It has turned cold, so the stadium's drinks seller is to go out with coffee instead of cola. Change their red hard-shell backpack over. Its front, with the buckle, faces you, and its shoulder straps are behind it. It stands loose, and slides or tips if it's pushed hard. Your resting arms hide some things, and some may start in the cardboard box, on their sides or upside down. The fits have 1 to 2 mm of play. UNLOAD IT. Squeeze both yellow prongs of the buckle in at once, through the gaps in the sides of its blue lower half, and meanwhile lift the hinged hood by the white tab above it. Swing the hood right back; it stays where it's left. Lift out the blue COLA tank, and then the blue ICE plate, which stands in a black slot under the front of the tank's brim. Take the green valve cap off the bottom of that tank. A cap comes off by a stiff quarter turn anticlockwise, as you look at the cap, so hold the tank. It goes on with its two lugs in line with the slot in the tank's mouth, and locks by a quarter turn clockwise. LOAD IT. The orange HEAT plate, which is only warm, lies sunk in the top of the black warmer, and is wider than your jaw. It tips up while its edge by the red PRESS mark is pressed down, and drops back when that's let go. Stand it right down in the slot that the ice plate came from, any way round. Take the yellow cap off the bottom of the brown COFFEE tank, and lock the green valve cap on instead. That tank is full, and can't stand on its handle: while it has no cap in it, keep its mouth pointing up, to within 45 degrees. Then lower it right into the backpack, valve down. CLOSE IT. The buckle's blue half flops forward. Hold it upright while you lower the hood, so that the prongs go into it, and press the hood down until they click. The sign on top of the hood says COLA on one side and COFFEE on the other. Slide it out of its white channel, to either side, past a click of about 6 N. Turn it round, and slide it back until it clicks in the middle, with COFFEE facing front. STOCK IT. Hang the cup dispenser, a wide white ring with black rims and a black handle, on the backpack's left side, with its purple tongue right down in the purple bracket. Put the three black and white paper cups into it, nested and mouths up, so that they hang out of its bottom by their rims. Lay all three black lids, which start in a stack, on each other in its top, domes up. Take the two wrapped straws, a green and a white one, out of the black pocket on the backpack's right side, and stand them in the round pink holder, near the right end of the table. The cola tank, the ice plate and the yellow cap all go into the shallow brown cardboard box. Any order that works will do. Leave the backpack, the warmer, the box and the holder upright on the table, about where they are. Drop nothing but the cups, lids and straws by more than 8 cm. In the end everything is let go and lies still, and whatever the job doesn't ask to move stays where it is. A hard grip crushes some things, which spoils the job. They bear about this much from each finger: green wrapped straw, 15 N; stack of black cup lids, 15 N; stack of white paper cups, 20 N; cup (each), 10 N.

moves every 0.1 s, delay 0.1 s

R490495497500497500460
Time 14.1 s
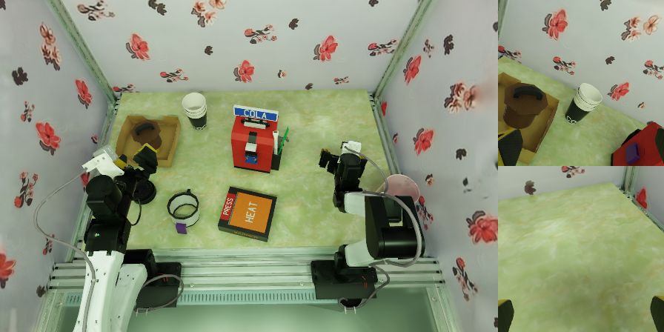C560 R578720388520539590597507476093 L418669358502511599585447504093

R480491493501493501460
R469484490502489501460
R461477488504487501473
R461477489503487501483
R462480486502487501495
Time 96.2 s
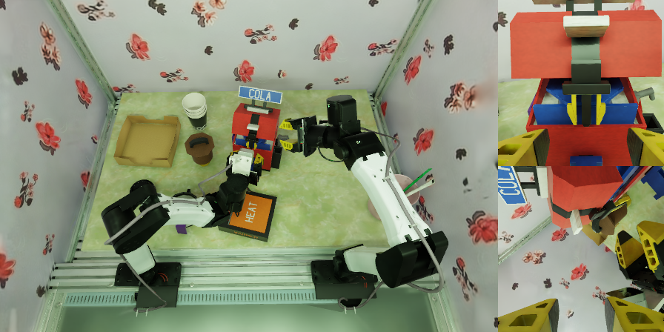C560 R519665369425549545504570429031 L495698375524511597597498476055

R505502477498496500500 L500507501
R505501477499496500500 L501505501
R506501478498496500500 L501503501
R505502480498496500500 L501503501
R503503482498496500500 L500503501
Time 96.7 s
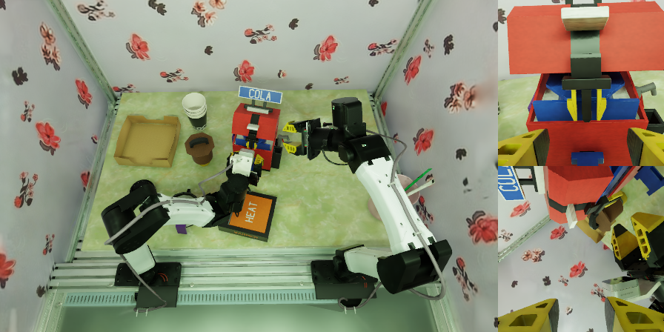C560 R520664366426550544504570428031 L495699375524512596597499476055

R501502484499496500500 L500503500
R501501485500496500500 L500503500
R501500485500496500500 L500503500
R501500485501496500500 L500503500
R501501488500497501500 L500503500
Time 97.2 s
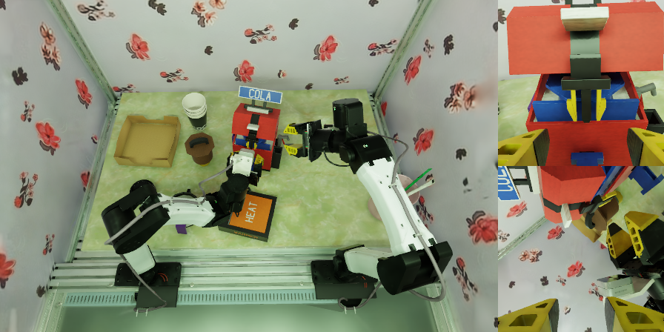C560 R521664364425550543506570428031 L495699375523512596597500476055

R500503492
R500506497
R499506500
R500504501
R500502501
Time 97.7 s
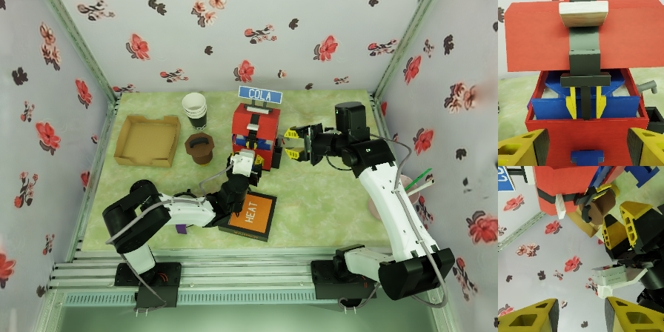C560 R521665362424550541507569428031 L495700375523512596597500476055

hold
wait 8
L502500509
L504501516
L505501520
L504500515
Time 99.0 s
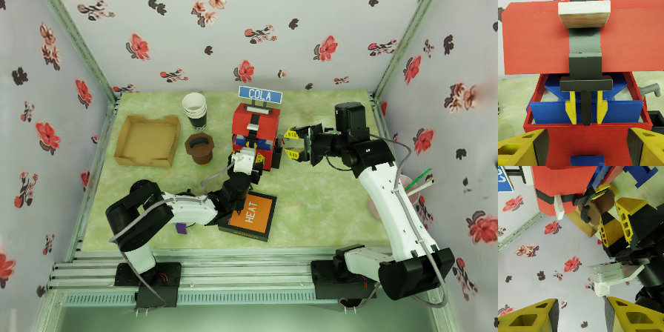C560 R521665362424550541507569428031 L495700379520512597598500480055

L505500512
L507500510499503500500
L506501511499503500500
L505502511498503501500
L504504510498503501500
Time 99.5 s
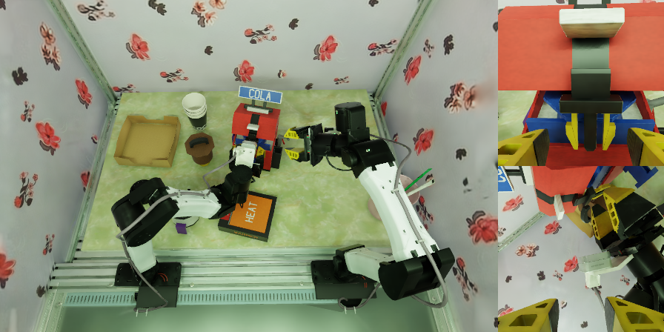C560 R521665362424550541507569428031 L496699383520512597598498480055

L505505509498503501500
L505505509498503501500
L505505506498503501500
L504504504498503501500
L503503502499503501500
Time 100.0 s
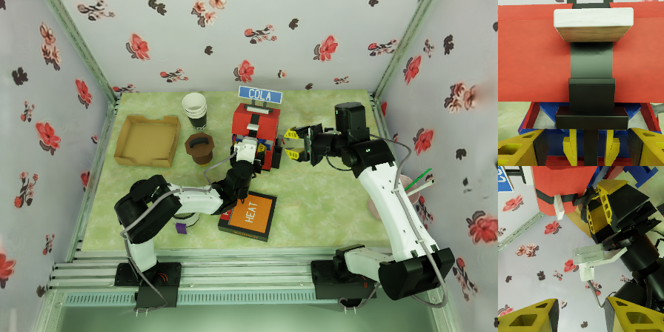C560 R521665362424550541507569428031 L497700386520512597598498480055

L503504501499503501500
L502504501499502501500
L502503501
L502502501
L501502501
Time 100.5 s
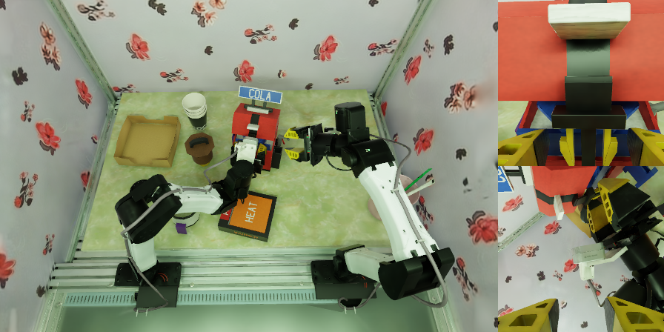C560 R521665362424550541507569428031 L498700386521513597598499479055

hold
hold
hold
hold
L500499500500500500469
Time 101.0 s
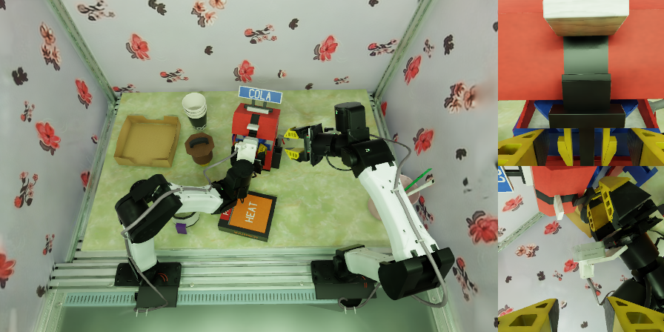C560 R521665362424550541507569428031 L498701386522513597598499478055

L500499500500500500469
L500499500500500500484
hold
hold
hold
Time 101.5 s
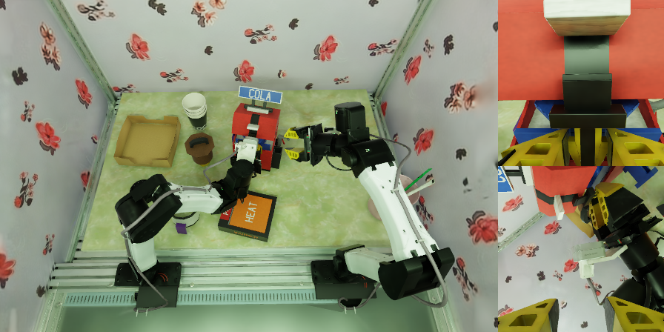C560 R521665362424550541506569428031 L498701386522514597598499478025

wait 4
L500491499
L500483498499501501500
L500467500
L499451502
L501439509501501497500
L502433516502501495500
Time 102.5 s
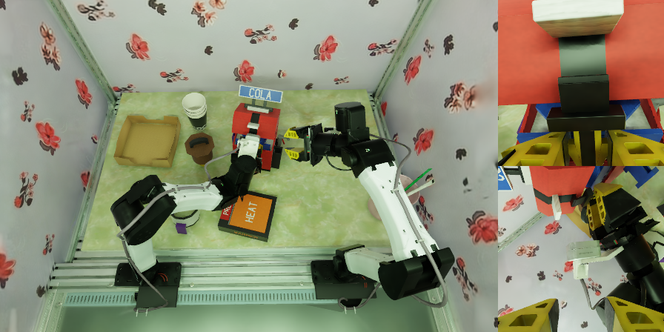C560 R521665362424550541506569428031 L498693388521519596598503479025

L504437522501501495500
L504448524500502497500
L505458527
L506467530498501499500
L507480533497501501500
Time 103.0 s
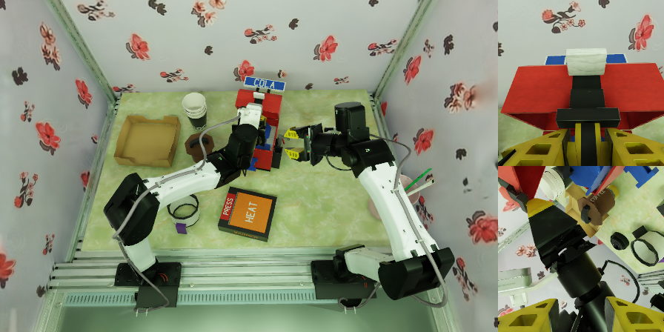C560 R521665362424550541506569428031 L501671400522515596598498478025

L506495531496501503500
L505503525495501503500
L503506516496501503500
L503508514497500502500
L503509513
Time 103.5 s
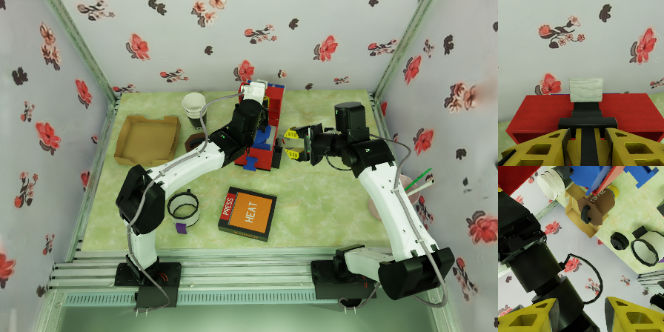C560 R521665362424550541506569428031 L503669408523519596597499477025

L503509515
L503509513
L502509512
L502508511
L502508511
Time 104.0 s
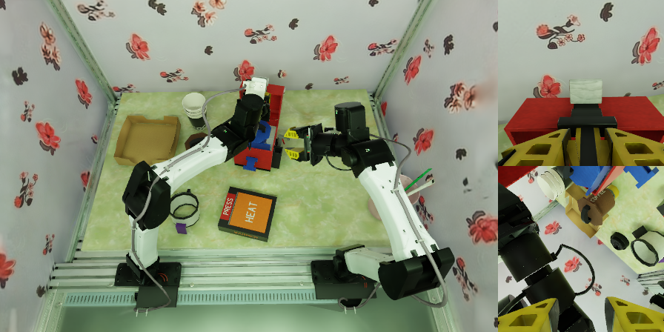C560 R521665362424550541506569428031 L504669413522519596597499478025

L503508511498500501500
L502507509
L501507506
L501507503
L501507502
